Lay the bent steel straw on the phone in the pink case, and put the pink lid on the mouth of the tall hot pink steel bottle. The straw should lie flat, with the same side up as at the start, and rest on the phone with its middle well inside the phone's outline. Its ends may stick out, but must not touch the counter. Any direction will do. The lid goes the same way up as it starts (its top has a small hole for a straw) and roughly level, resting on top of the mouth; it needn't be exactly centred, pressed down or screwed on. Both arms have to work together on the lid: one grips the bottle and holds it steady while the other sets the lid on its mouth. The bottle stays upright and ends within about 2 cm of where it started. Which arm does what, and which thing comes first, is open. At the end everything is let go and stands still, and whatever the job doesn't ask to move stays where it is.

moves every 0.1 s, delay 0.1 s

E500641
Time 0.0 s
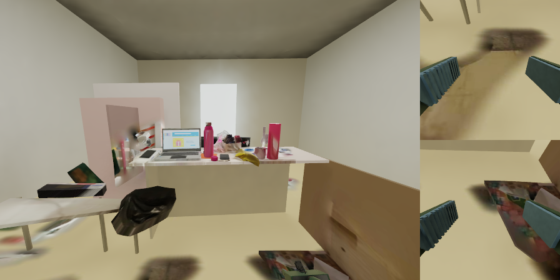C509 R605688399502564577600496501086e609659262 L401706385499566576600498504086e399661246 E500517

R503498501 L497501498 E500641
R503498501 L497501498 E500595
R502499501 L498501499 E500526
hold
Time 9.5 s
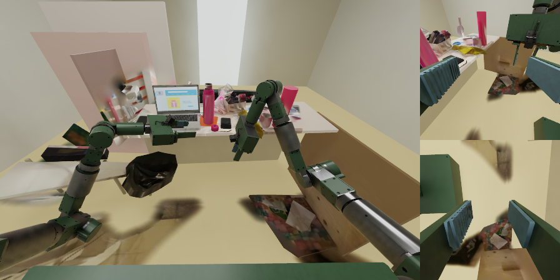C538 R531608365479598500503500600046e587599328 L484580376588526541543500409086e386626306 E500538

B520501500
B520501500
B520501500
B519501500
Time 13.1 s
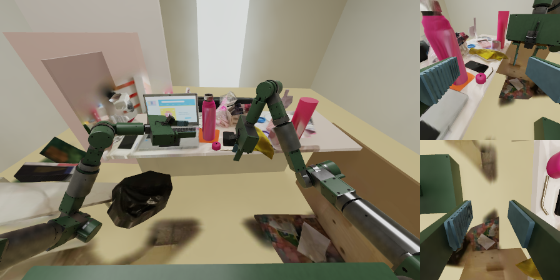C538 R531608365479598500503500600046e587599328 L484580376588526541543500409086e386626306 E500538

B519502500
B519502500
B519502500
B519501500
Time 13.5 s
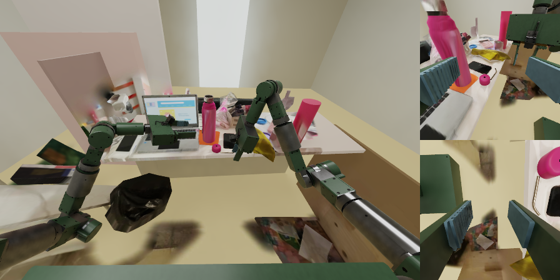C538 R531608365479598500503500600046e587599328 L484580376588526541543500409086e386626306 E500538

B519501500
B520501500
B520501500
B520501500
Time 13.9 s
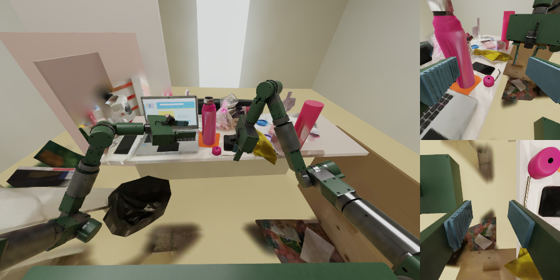C538 R531608365479598500503500600046e587599328 L484580376588526541543500409086e386626306 E500538

B519501500
B519501500
B519501500
B519501500
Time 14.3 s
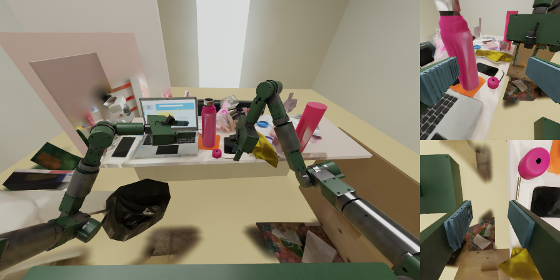C538 R531608365479598500503500600046e587599328 L484580376588526541543500409086e386626306 E500538

B519501500
B519502500
B519502500
B519502500
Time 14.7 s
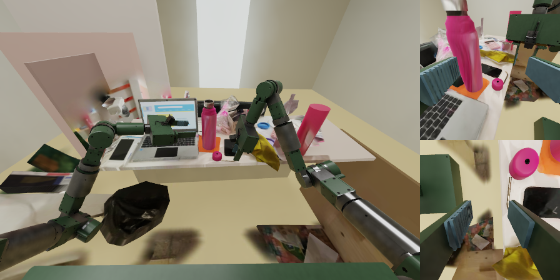C538 R531608365479598500503500600046e587599328 L484580376588526541543500409086e386626306 E500538

B519501500
B520501500
B520501500
B520501500
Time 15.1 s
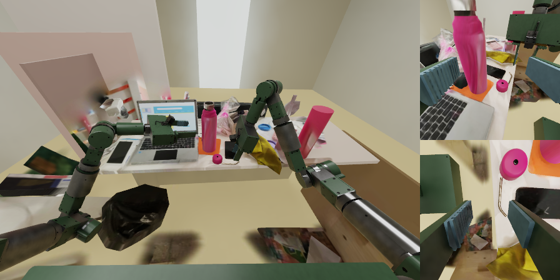C538 R531608365479598500503500600046e587599328 L484580376588526541543500409086e386626306 E500538

B519501500
B519501500
B519501500
B519501500
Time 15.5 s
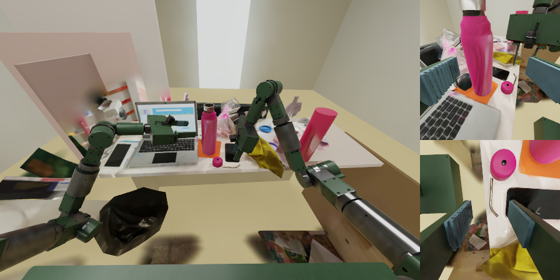C538 R531608365479598500503500600046e587599328 L484580376588526541543500409086e386626306 E500538

B519501500
B519501500
B514501500
B509501500
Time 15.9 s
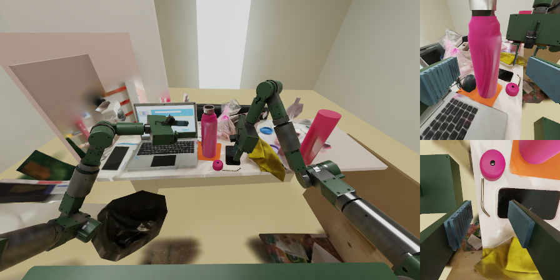C538 R531608365479598500503500600046e587599327 L484580376588526541543500409086e386626305 E500538

B505501500
hold
hold
hold
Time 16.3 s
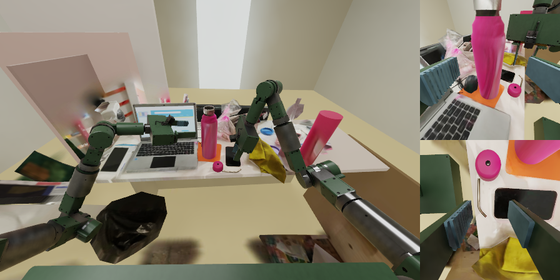C538 R531608365479598500503500600046e587600327 L484580376588526541543500409086e387626306 E500538

hold
R497508496500501499490 L506503504
R495518491500502499490 L513507508
R497512494 L509505505
R497510495499501499490 L507504504
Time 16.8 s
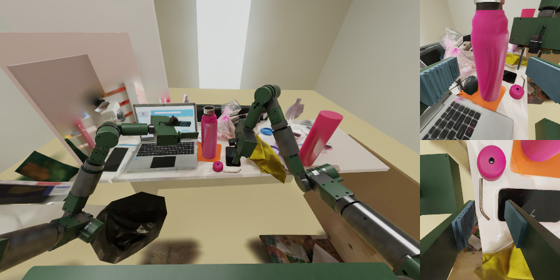C538 R530613362480598500504501600037e587603326 L487583378587526541543499410086e389627306 E500538

R496513494499502499490 L509505506
R497512494e506505498 L509505505
R498506496e508500501 L505503503
R499505497500501499489 L504502503
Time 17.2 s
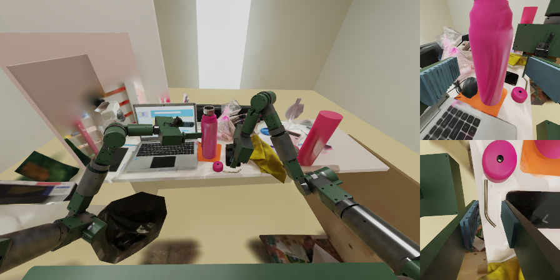C538 R528617360481598500506502600028e587605325 L490584380587526541543500410086e391627307 E500538

R499506497500501499490 L504502503501500500500
R499506497 L504502502
R499505498 L504502502
R498504498500501499500 L503502502
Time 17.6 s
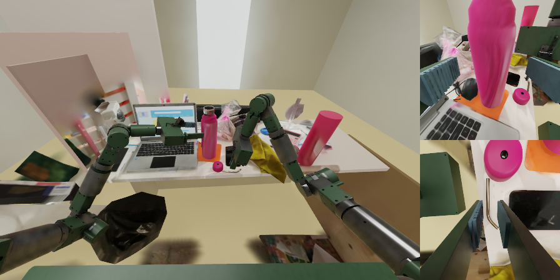C538 R528619359482598500506501600019e588607324 L492585382587525541543500410086e393628307 E500538

R498504498 L503502502
R499504498e507499501 L503502502
R499504498e508498502 L503501502
R501503499 L502501501
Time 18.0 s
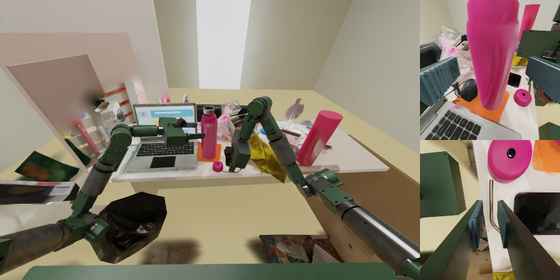C538 R527622358483598500507501600019e589607324 L493586382587525541543500410086e393628307 E500538

hold
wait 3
R500504501
R501508502501501500500
R501509501
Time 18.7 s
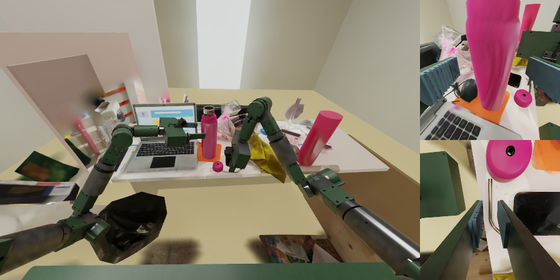C538 R527623358482598501508500600019e590608324 L493586382587525541543500410086e394628307 E500538

R500508500
R500507500
R500507500
R500505499500500500481
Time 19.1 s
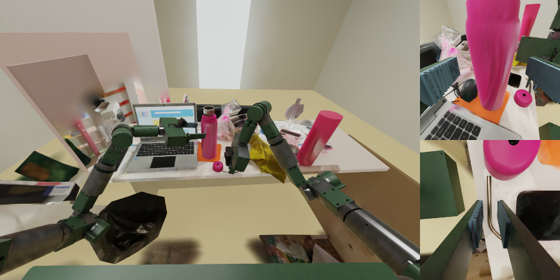C538 R527627358482598501509500600019e591610323 L493586382587525541543500410086e394628307 E500538

R500501499500500500481e504498501
R500499500500500500495e504496502
R501500501500500500495
R501500500500500500495
